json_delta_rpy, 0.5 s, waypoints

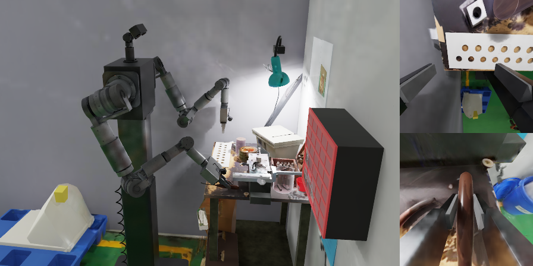R 498 -149 26, 74 -6 -67, -9 -100 0, 20. L 449 422 120, -1 1 -100, 0 -100 -1, 80. Camera 516 -1714 871, -10 93 -34, 99 10 0

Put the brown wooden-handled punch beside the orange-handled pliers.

{"right": {"position": {"x": 8.6, "y": 0.0, "z": -8.5}, "rotation": {"roll": -0.2, "pitch": -0.1, "yaw": 0.1}, "grip": 0.00}, "left": {"position": {"x": 0.0, "y": -0.3, "z": 0.1}}}
